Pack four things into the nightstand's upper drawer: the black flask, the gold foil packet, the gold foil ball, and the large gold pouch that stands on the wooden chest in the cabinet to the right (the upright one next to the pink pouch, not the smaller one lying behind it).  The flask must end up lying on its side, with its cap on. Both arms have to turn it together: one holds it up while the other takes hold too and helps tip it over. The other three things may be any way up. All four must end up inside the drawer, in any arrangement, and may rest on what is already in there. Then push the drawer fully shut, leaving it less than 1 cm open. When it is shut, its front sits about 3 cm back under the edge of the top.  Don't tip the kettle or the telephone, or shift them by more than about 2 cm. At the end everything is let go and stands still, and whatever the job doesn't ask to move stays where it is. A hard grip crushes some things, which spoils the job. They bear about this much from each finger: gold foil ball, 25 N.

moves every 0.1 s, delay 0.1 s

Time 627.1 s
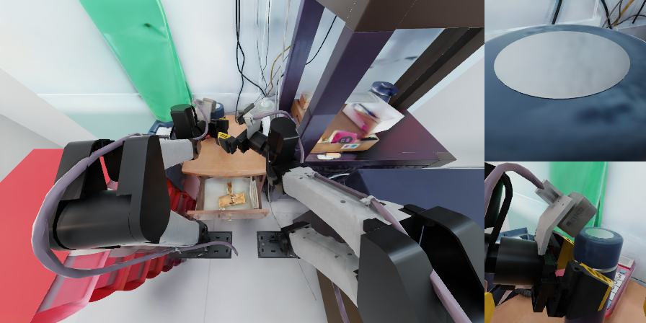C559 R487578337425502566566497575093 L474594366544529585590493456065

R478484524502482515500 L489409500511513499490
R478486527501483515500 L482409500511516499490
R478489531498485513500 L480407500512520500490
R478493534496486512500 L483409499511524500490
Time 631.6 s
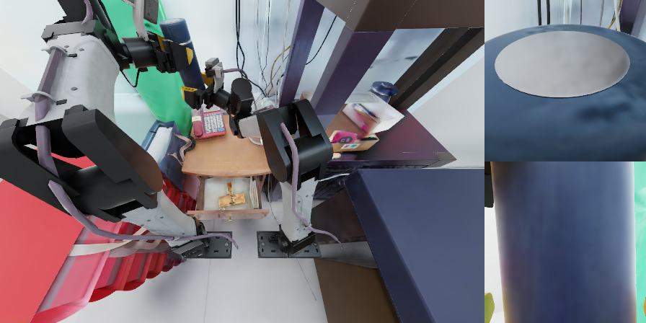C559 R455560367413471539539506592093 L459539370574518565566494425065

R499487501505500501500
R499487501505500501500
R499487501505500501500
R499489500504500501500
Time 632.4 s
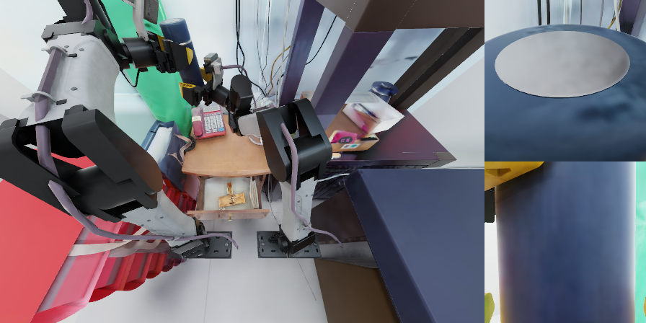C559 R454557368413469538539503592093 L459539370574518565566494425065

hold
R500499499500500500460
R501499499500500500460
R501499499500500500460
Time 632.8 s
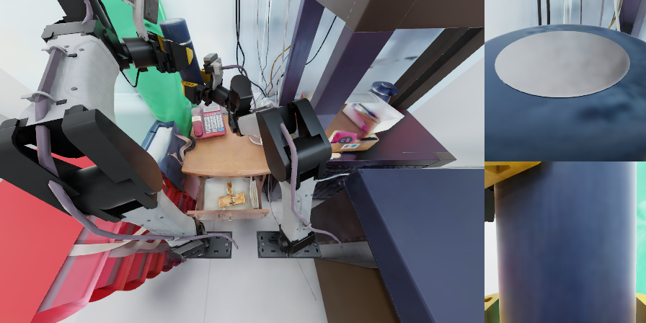C559 R454557368413469538539503592070 L459539370574518565566494425065

R501500499500500500460
R501500499500500500460
R501500499500500500460
R502504495498498497490 L500504497498499497490
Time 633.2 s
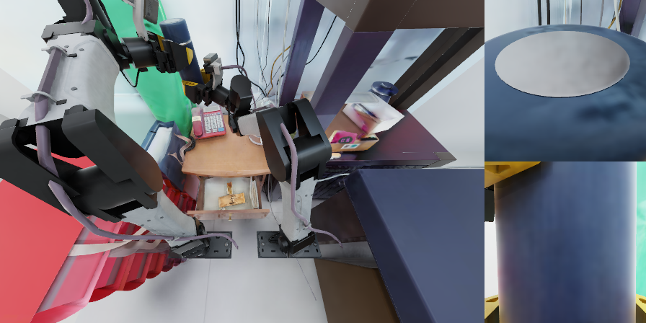C559 R454557368413469538539503592066 L459539370574518565566494425065

R503507491495497494490 L500507495496497495490
R505512486492495491490 L499513491492495491490
R508510479491494490490 L501511485491494490490
R511505474491494489490 L503507480491493489490
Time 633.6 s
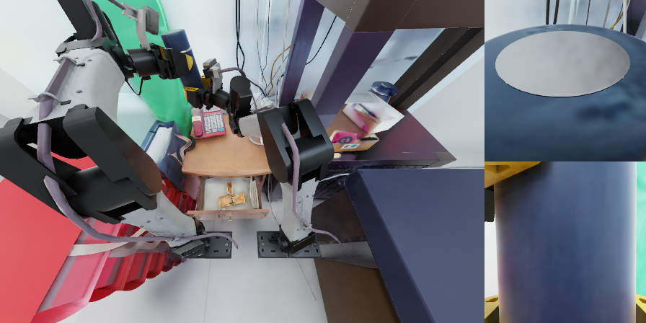C559 R454563367410479538537507593066 L457545370574517565568483428065

R512503471491493488490 L504506478490493488490
R513506470489492487490 L504510478488492487490
R514510470487492487490 L504515479486492486490
R514512469486492486490 L503519479484491485490
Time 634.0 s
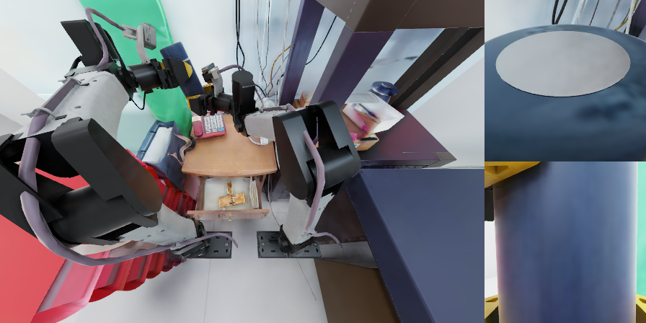C559 R456568359405499531531515594066 L456551365571516569569463437065

R514513468485493486490 L503521478483491484490
R514511468485493486490 L502522477483491484490
R513509469485492487490 L502521477483491484490
R512507471485492487490 L502520477483491485490
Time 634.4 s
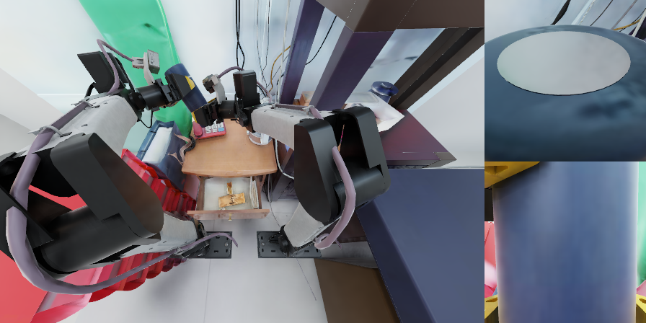C559 R460577349405524521528532591066 L456562359569518570563438454065

R511506472485493487490 L501520477482491486490
R511506473485493488490 L502521476482492486490
R510507474485494488490 L502522476482492487490
R509509476485494488490 L501525477481493487490
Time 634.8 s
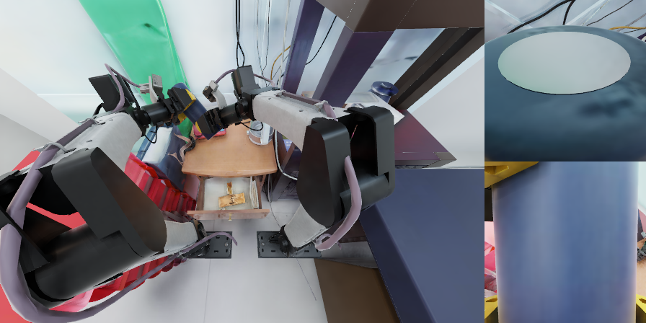C559 R464583339411544506529548583066 L457571352567523570552418476065

R506512478484495489490 L499529478480493487490
R504514480484495489490 L498532479481493488490
R504514480484496489490 L498532479481494488490
R504512482485497490490 L499529479481495489490
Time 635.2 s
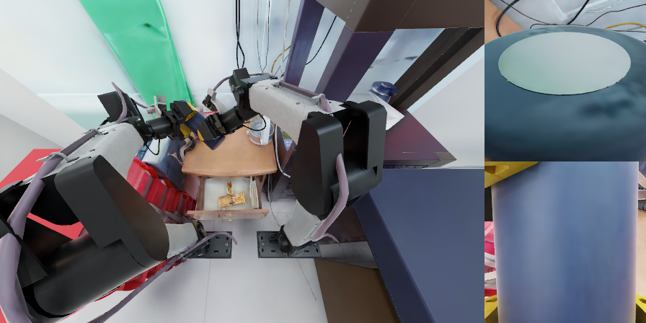C559 R466588330419557490534561572066 L457580345568528568539408498065

R503511483485497490490 L500528480482496490490
R503511486487498491490 L500527482484497490490
R503512488488499491490 L501528483485497491490
R503512489489500491490 L502527485486498491490
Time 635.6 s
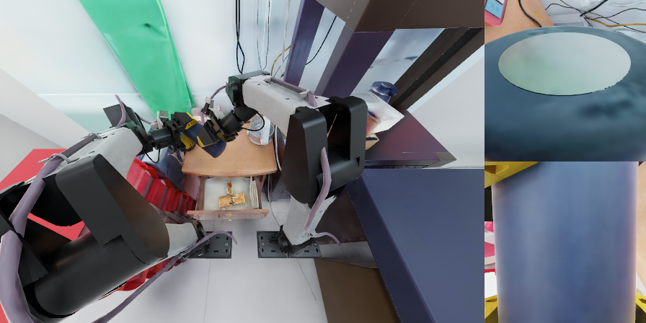C559 R467591324425562476538570561066 L457587339569533565529406517065

R503511491490500491490 L503525485487499491490
R501508495493500494490 L501519489490499493490
R500505498497500496490 L501514492494499496490
R501503500499501497490 L501510494496499497490
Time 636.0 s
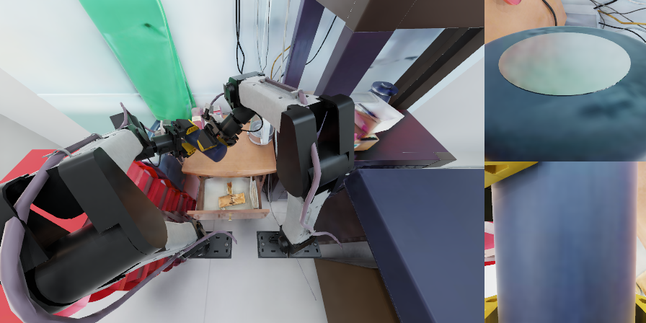C559 R468593321429564469542573554066 L458591336570535562524407527065

R501502500 L502509494496499497490
R501502500 L502509494496499497490
R501502500 L502509494496499497490
R501502500 L501508494497500498490
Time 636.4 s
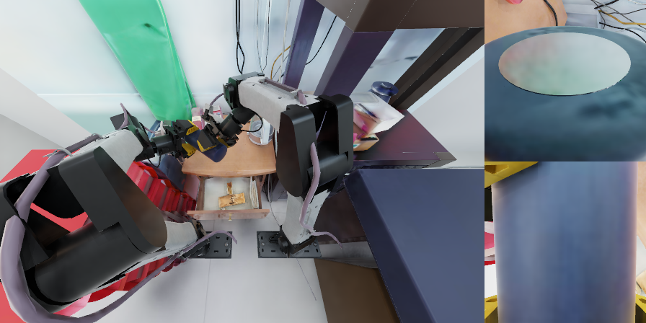C559 R468594321430564469543573553066 L458592336571535561523407527066

L501507496
R500501502 L501505497
R501500502 L501505498
R501500502 L501505498
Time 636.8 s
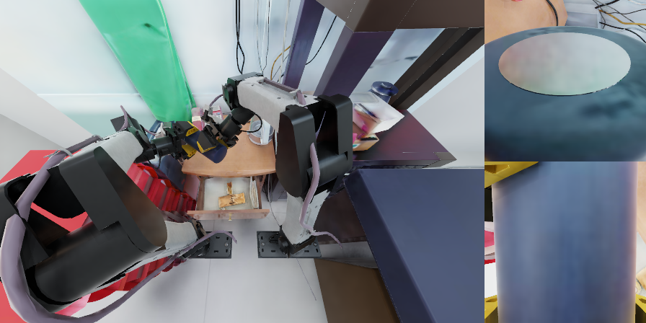C559 R468594320431565468544573553066 L457593336571535561521406528066

R501500502 L501504498
R500499503 L501504498
R500499502 L501503499
R500499502 L501503499
R500499503 L501503499
R501499503 L501503499
R501499503 L501503499
R500499502 L501503499
R500499502 L501503499
R500499502 L501503499
R500499502 L501503499
R500499502 L501503499
R500499502 L501503499500500501528
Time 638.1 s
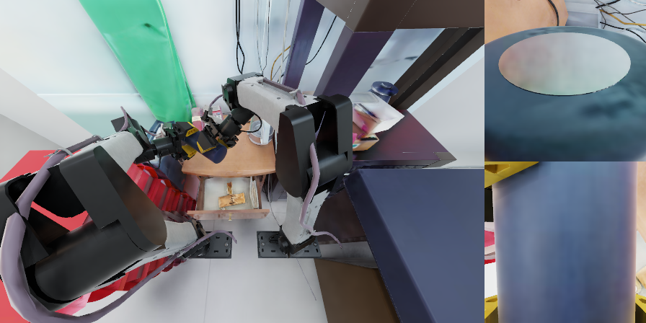C559 R468594320431565468544573553066 L457593335571535561520407529066

R500499502 L501502499500500501528
L501501499500500501522
R497493496498499504490 L499495503
R496491496498498506490 L497493501
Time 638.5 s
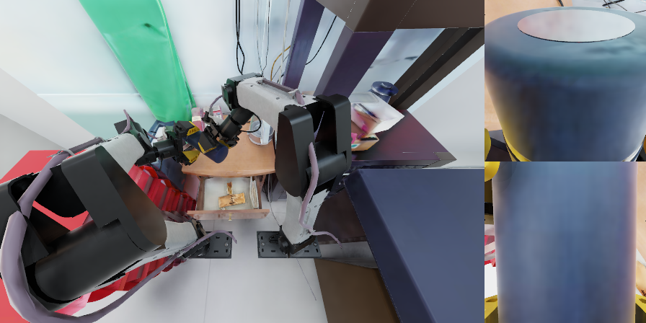C559 R469596322434569470549569553066 L458595334571536560520407532092

R496491496499498506490 L495492500
R496493497499498505490 L488488494
R498495498500499504490 L480484491504500502500
R501500497503497502490 L470480490507499506500
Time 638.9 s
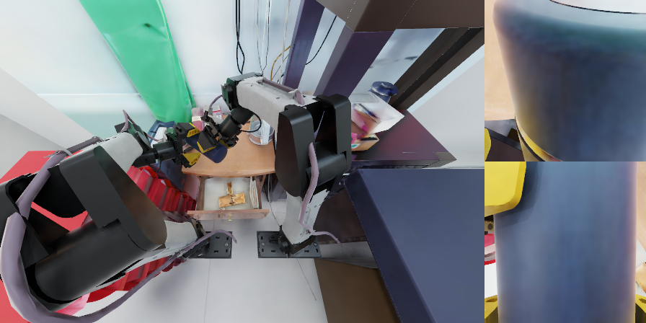C559 R468595321432566469546572553066 L458595331572537558518409537092

R504505495506495499490 L465480490510499509500
R511515490512490496490 L465481493511498517500
R517524484518486493490 L465484496511498523500
R524531478524482490490 L468487497508495529500
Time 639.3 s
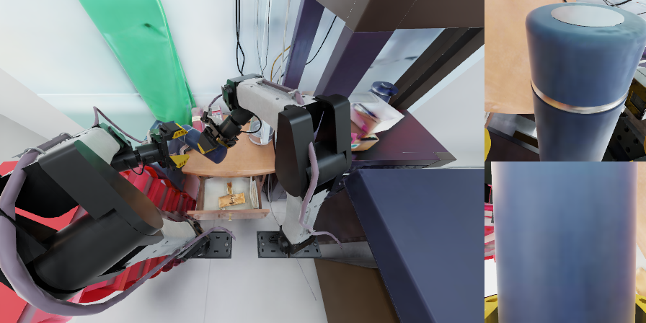C559 R469597320433567469542569559066 L449591326569540561522409535092

R527528475528479489490 L470486498507493534500
R527527474530477489490 L471485499506491536500
R527529474531476488490 L474490498502489534500
R528532475530477487490 L475496497499487531500
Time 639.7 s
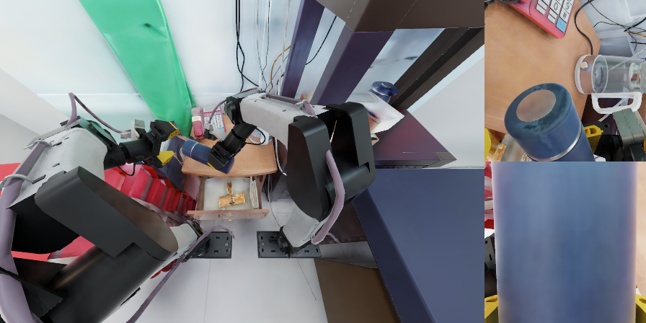C559 R475607314444579476532548581066 L440587326547554569553420527092

R529533475530477486490 L476500495498486530500
R530534477528479486490 L476500496498486531500
R530534478527480486490 L476499496498486531500
R527537481522484487490 L475498496499485532500
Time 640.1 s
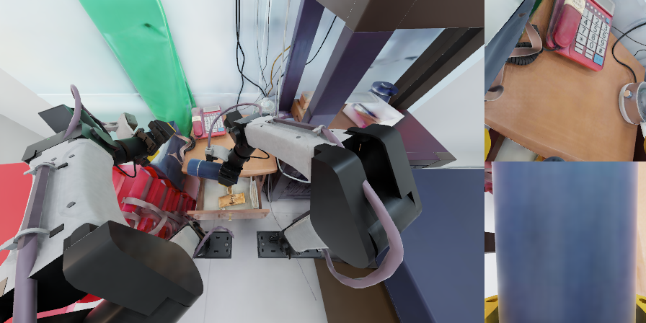C559 R481617306454588489515520597066 L433586325517564575575442532092

R525540483517488489490 L473498495499485532500
R522544486510494491490 L473498495499485532500
R520545486506497492490 L472497495499485533500
R516543488503499493490 L474497494499486531500
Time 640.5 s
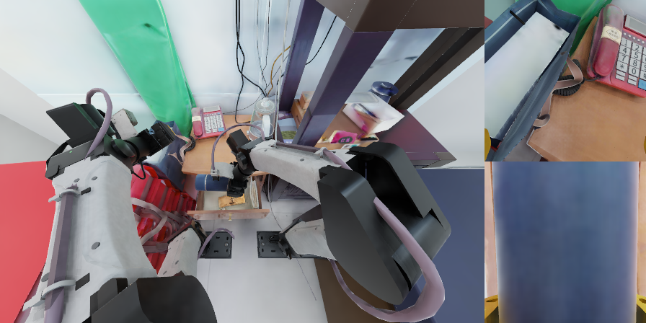C559 R486629302459591498503504600066 L426585326486563577587470540092

R514543488501500494490 L475496493499487528500
R513543488500500493490 L480496493499489521500
R513542488499500493490 L485496494499491516500
R512539490499500493490 L490496496500494510500
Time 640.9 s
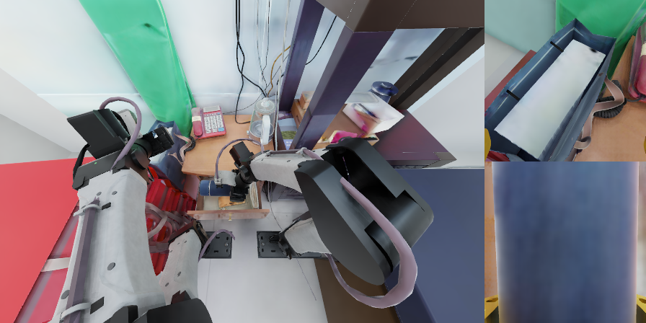C559 R487640301459591500502501600066 L420585325464556575588493548092

R512538491499500493490 L494495498501496506500
R512537490499501493490 L497495499501498504500
R513537490499501493490 L499495500502498503500
R513533489499501493490 L500495500502499502500
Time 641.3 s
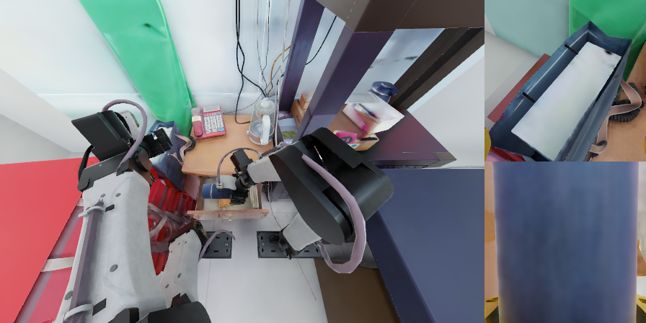C559 R487650301459591500502501600066 L418585324458555572586499550092

R513530489499501493490 L500495500
R513523489499501494490 L500496500
R513520489499501494490 L500497501
R514517488498501493490
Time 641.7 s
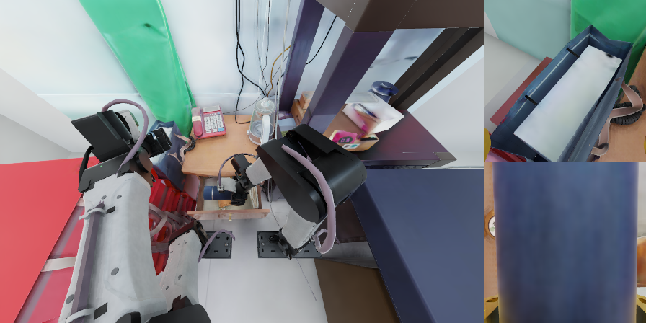C559 R487655302459591501502500600066 L418584324457553573586500551092

R514515488498501493490
R514514488498501493490
R515514488498501493490
R515514488498501492490
R515514488498501492490
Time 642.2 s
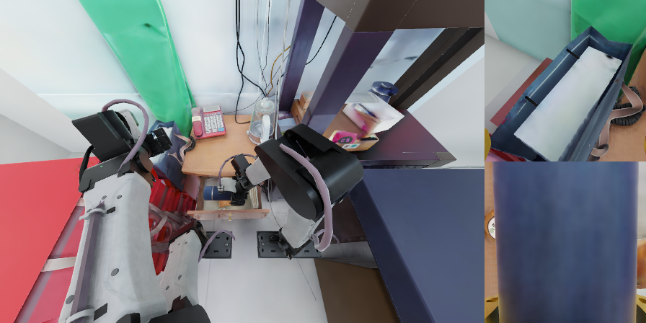C559 R487656302458591500501500600066 L418584324457553573586500551092

R514513489498501492490
R514512489498501493490
R512510492499502494490
R507503500501502496490
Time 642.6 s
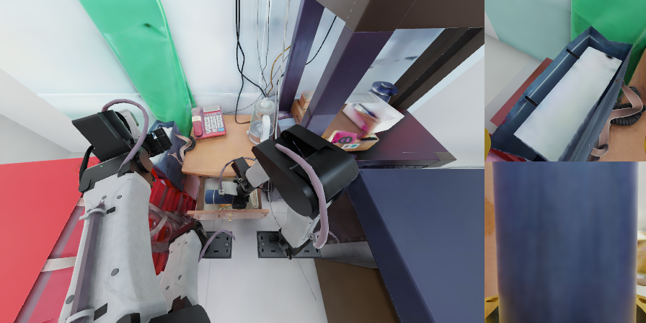C559 R490659298463593498501503600066 L418584324457553573586500551092

R497495506
R492493506501500504490
R491492505501500505490
R491492505501500505490
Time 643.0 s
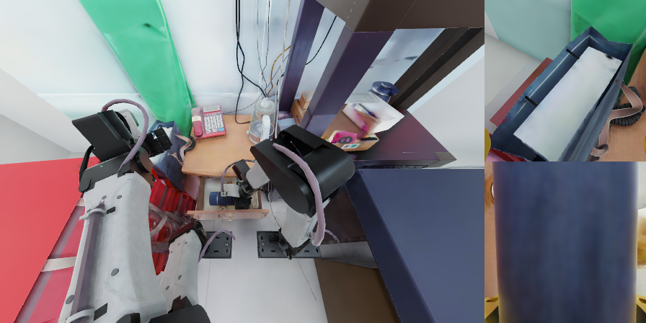C559 R493661297468595498502502600066 L418584324457553573586500551092

R491492505501500504490
R492493505501500504490
R493493505501500504490
R495495505502500503490
R497497504
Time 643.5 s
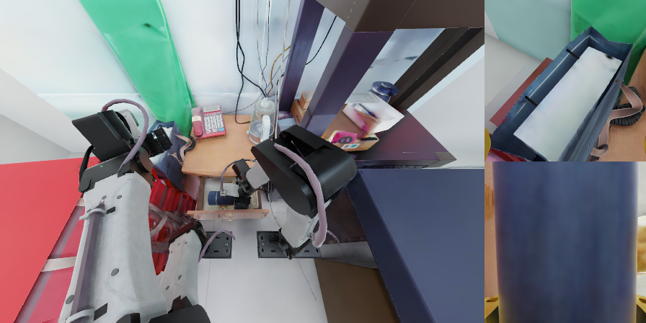C559 R491660297465594498502503600066 L418584324457553573586500551092

R499499503
R500499503
R500500502
R500500502
hold
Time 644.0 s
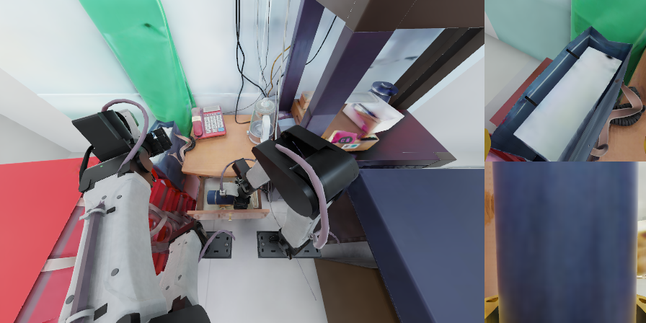C559 R490659298464593499502502600066 L418584324457553573586500551092

hold
hold
R501500501500500499514
R501500500500500499511
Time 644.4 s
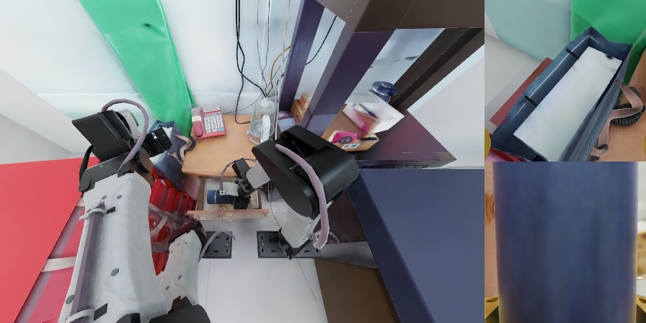C559 R490659298464593499502502600066 L418584324457553573586500551092

R501499500500500499509
R503501498
R503496497
R503491497
